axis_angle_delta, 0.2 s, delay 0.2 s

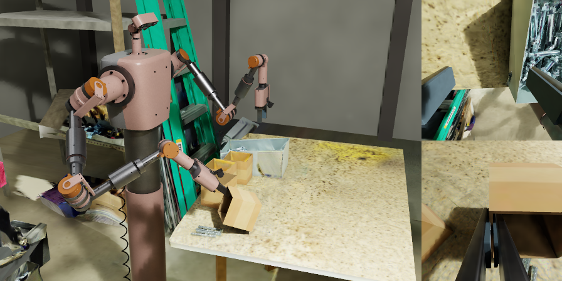R 500 -280 125, 66 36 -66, 52 -85 6, 1. L 456 411 205, 3 -1 -100, -1 -100 1, 78. Camera 948 -1676 862, -32 88 -34, 94 34 0

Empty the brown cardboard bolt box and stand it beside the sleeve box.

right position: 0.8 1.8 2.3; rotation: -0.55 0.67 0.50 34.5; gripper: 0.0
left position: 0.0 0.0 0.0
